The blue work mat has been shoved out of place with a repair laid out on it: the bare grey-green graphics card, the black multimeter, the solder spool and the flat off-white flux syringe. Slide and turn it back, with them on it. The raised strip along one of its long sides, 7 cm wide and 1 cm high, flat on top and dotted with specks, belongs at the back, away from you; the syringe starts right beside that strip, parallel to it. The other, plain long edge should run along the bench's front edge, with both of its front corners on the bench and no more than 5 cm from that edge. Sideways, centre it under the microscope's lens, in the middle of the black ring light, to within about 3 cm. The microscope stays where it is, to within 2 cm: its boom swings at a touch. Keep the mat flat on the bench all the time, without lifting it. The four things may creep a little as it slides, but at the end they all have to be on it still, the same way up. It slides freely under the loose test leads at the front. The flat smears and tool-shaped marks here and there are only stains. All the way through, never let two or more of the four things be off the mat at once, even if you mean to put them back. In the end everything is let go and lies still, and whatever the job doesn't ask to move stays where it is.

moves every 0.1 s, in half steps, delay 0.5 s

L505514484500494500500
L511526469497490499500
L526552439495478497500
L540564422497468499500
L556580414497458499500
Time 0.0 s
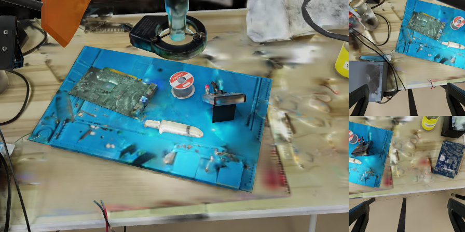C551 R569596345500589546600501499098 L433594352502588548600498499098

L562588421497448499500
L571592441497440497500
L578596455497432497500
L585592478499426498500
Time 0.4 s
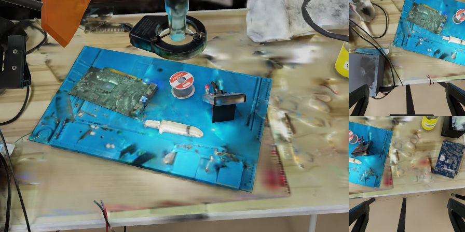C551 R569596345500589546600501499098 L438602343501590544600497504098

L591588495503422497500
L600586517504420499500
L606584528503422497500
L612578541505426496500
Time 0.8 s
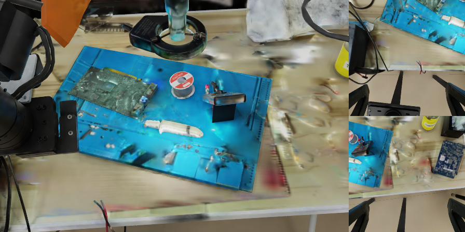C551 R569596345500589546600501499098 L454618329495592538599498516098

L618564552508432493500
L624558564508436491500
L623560567504440492500
L619562568500442494500
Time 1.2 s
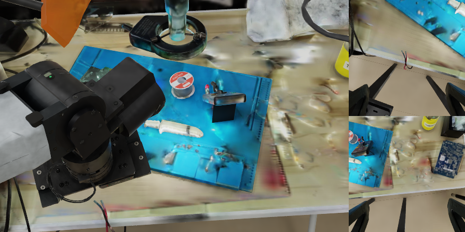C551 R569596345500589546600501499098 L473635328482594529590504543098

L616562565494444496500
L598556556491450497500
L578552544488456502500
L543540522485464507500
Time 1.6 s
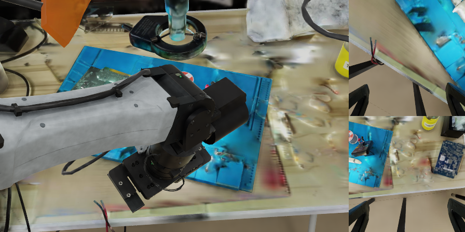C551 R569596345500589546600501499098 L494647338476594524574502567098

L522532510486472509500
L498520494485478511500
L486514490485484511500
L479510486487488513500
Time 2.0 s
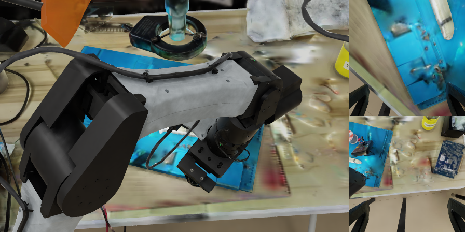C551 R569596345500589546600501499098 L516658352478596519556497583098

L474508483487492513500
L472508484487494513500
L472508486489496512500
L473508488489496512500
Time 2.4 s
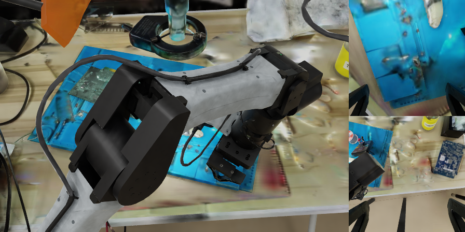C551 R569596345500589546600501499098 L523662356478596515547497588098

L473510488489496512500
L475508487491496511500
L475508487491496511500
L475510487491496511500
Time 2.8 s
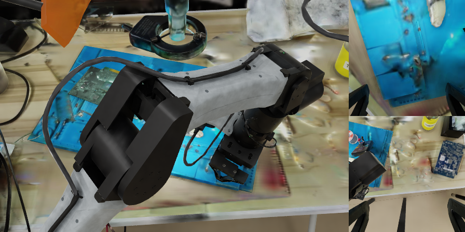C551 R569596345500589546600501499098 L523661356477596514546498589098

L475510487491496511500
L475510487491496511500
L475510487491496511500
L475510489491496511500
L475510489491496511500
L480506492492496509500
L486502496496498506500
L491500497
L491500497
L491500499
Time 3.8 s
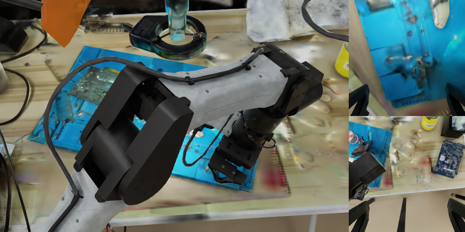C551 R569596345500589546600501499098 L521662355475596512545501589098

L491500497
L491500499
L491500499
L491500497
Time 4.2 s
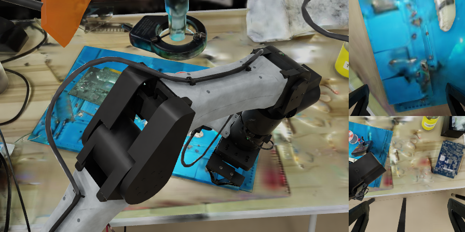C551 R569596345500589546600501499098 L521663354474596511545502589098

L492500496
L491500497
L491500499
L491500499
L492500496
L491500499
L492506496
L494512496
L494514496
L494518496
L494524496
L494526496
L494528496
L494530496
L494526494
L494526494
L494526496
L494524496
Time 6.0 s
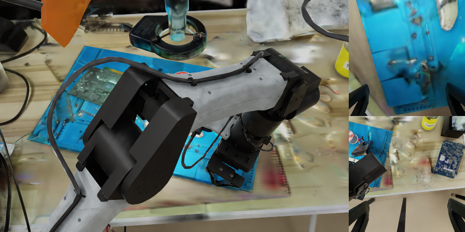C551 R569596345500589546600501499098 L521665355474596511544502590098

L494528496
L494528496
L494526496
L494528494
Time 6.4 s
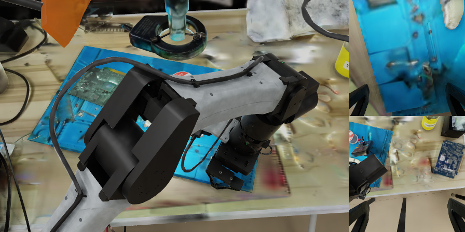C551 R569596345500589546600501499098 L521667354474596511544502590098

L492528494
L500500500500500500500
hold
L500498500
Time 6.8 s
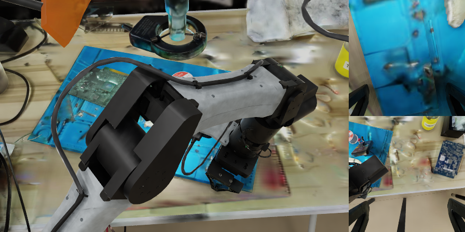C551 R569596345500589546600501499098 L521669355474596511544502590098

L499498498
L499496498
L499494498
L499492496
L499492496
L499492496500500500460
L499492496500500500460
L499492498500500500475
L500492500500502500477
L500492500500502500477
L500492500500502500477
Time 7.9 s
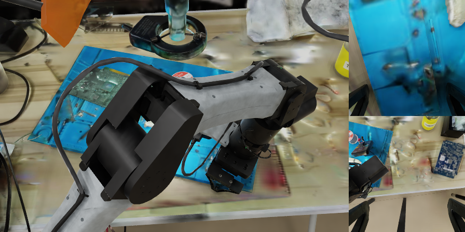C551 R569596345500589546600501499098 L521669354473596510544502590079

L520492489499516498490
L539490479496532495490
L548490472496542495490
L555490467496550493490
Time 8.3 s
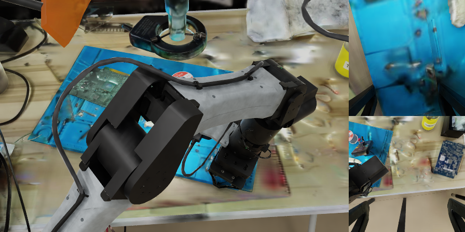C551 R569596345500589546600501499098 L521669354473596510544502590077

L553490457496558495490
L554490446497566497490
L546490441495570497490
L539490441495574497490
L528490444493574498490
L521490449491574499490
L512490454491574499490
L505490456490576501490
L495490460491578503490
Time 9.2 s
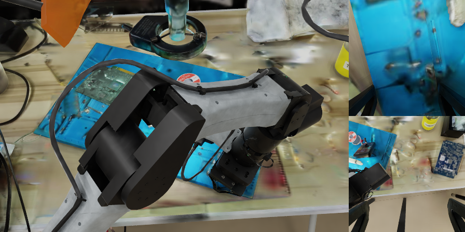C551 R569596345500589546600501499098 L521669350473595515552502585077

L486490463491578503490
L479490467493578504490
L471490470494578506490
L469490476494576506490
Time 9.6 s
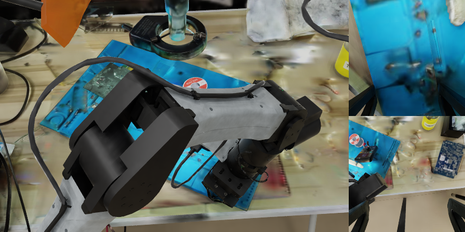C551 R569596345500589546600501499098 L518669345475595517562502578077

L464490480494576506490
L460492486496576508490
L456492487496576508490
L455492492498574507490
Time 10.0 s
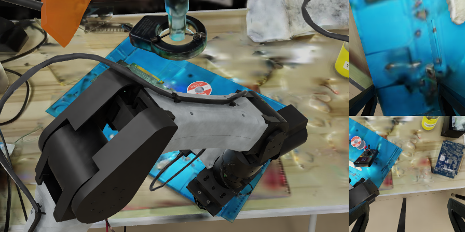C551 R569596345500589546600501499098 L513669341479596519573503568077

L454492494498574507490
L453492499498574507490
L454494500499574504490
L455494504499574504490
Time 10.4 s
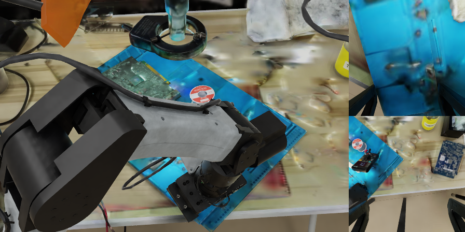C551 R569596345500589546600501499098 L506669338483596520584503554077

L454494509501576504490
L458494514503574503490
L459494516505574503490
L466496519504570501490
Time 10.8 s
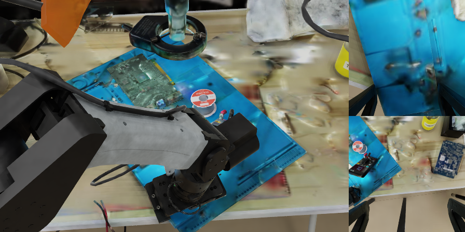C551 R569596345500589546600501499098 L497669337487597521592504539077

L476496523506564498490
L487498525508556498490
L497498524509552495490
L494502519506536498460
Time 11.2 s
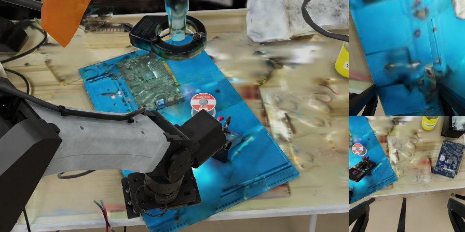C551 R569596345500589546600501499098 L487668336490597521598506519075

L490502509504522501460
L483504506504512505463
L500500500500500500483
L500500500500500500500
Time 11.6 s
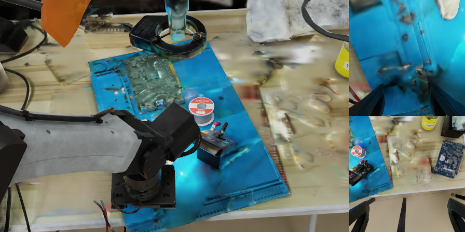C551 R569596345500589546600501499098 L484668339497597523600504497054

hold
hold
L500496500500494500540
L499492498502486499540
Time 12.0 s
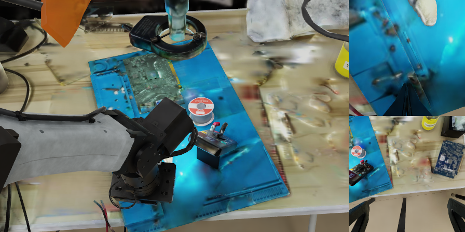C551 R569596345500589546600501499098 L485667340501597524599502489000

L494488496502472499540
L508484491504464492540
L506484487506458492540
L512484486507454489522
L507486489510456491506
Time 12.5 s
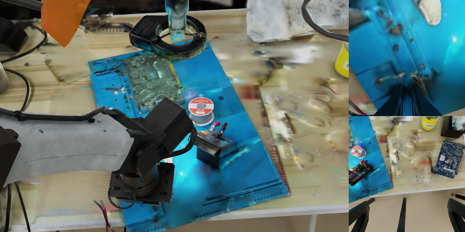C551 R569596345500589546600501499098 L481667340496597524600506493039

L498486492511460494500
L497486497509470497500
L496486499510478499500
L494488502508486499500
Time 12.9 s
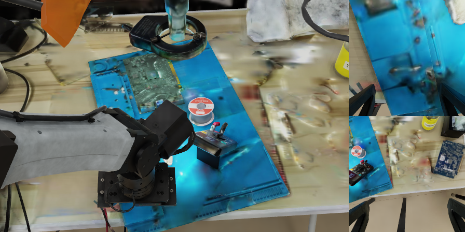C551 R569596345500589546600501499098 L481667337492597523599506510087

L497488505508492499500
L497488505508496499500
L497488505508498499500
L497488505508498499500
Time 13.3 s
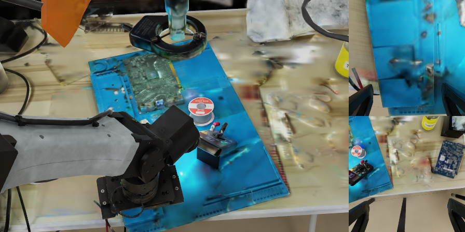C551 R569596345500589546600501499098 L481666336490597522596504526088

L497488505508500499500
L497490505506500500500
L497490505506500500500
L497490505507500502500
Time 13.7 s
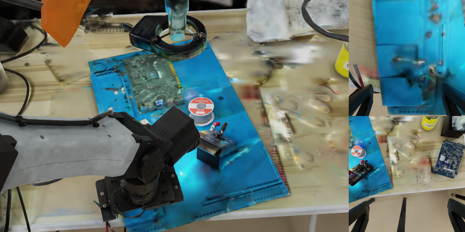C551 R569596345500589546600501499098 L481666335490597522596503529088

L499490504507500502500
L497490505506500500500
L499490504506500500500
L499490504506500500500
L499490504506500500500
L499490504506500500500
L499490504506500500500
L499490504506500500500
L499492504506500500500
L499492504506500500500
L499492504506500500500
L499492504506500500500
L499492504506500500500
L501494502
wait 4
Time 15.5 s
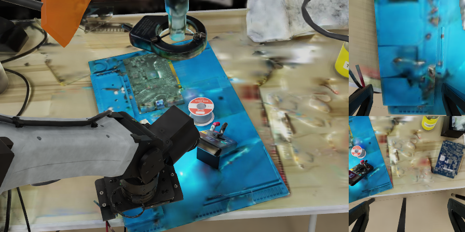C551 R569596345500589546600501499098 L481665336490596524595503530088

hold
hold
hold
L501506502
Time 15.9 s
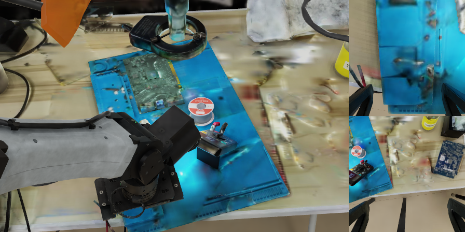C551 R569596345500589546600501499098 L481665336489596526595503530088

L500512500
L498514501
L500516500
L501518502
L501518502
L500522500
L497526499
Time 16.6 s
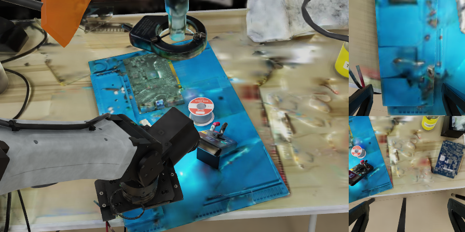C551 R569596345500589546600501499098 L480666336490596526595502530088

L497526499
L497526499
L498526501
L497524499
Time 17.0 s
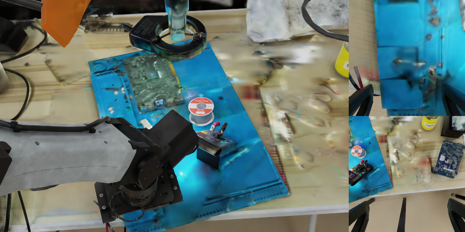C551 R569596345500589546600501499098 L481667336490596527595501530088

L497526499
L500500500500500500500
hold
L500500500
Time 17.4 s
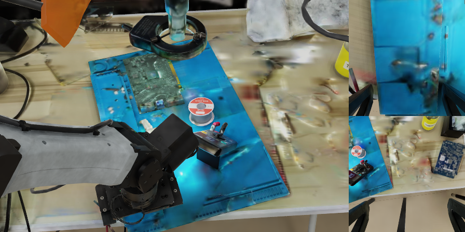C551 R569596345500589546600501499098 L480669336490596527595501530088

hold
L499500498500500500466
L500500500500500500466
L497500499500500500482
L500500500500500500482
L500500500500500500482
L506498506500512500490
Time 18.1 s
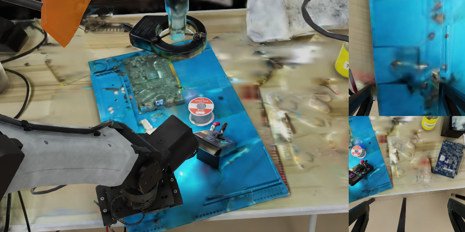C551 R569596345500589546600501499098 L481669336491596527595501530073

L513496515499524498490
L511494522499534498490
L513494525499544498490
L502496531500554500490
L492498534499560503490
L482498535499564503490
L478500535499568504490
L474500536501572504490
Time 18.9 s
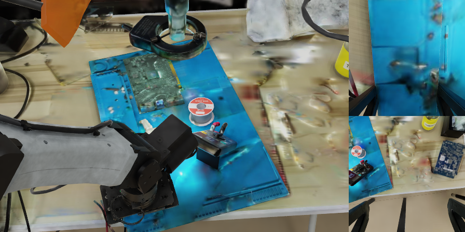C551 R569596345500589546600501499098 L480669337492596526596501528073

L473502538501574504490
L472502543504576505490
L471502547506578504490
L473502551506578504490
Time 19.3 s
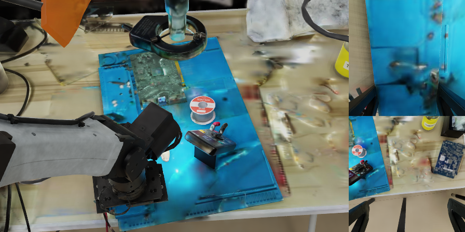C551 R569596345500589546600501499098 L475669340496597525599500516073

L475502552506580504490
L478502556508582504490
L500500500500500500490
L500500500500500500490
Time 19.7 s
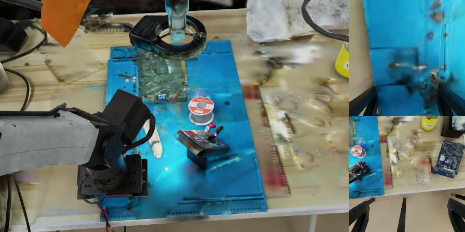C551 R569596345500589546600501499098 L468669345500597523600500501073

L508500493500494500490
hold
hold
hold
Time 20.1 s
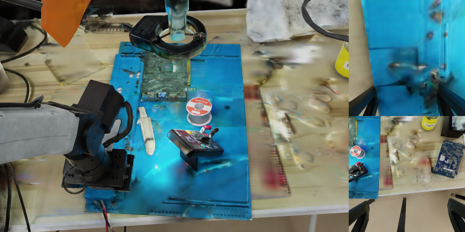C551 R569596345500589546600501499098 L463669348504597522599499490073

L502500499501496502514
L502500499501496502508
L500500500502494506505
L498498501502494508500
